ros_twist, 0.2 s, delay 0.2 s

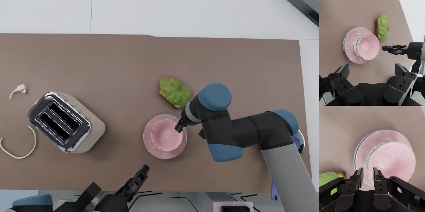R 483 -91 164, -18 17 -97, -74 63 25, 20. L 316 59 332, 47 -37 -80, 60 -53 60, 85. Camera 441 5 875, 15 -1 -99, 2 -100 1

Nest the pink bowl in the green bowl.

right_twist: {linear: {x: -0.053, y: -0.181, z: 0.186}, angular: {x: 0.00, y: 0.00, z: 0.00}}
right_gripper: {position: 0.062}
left_twist: {linear: {x: 0.000, y: 0.000, z: 0.000}, angular: {x: 0.00, y: 0.00, z: 0.00}}
left_gripper: {position: 0.085}
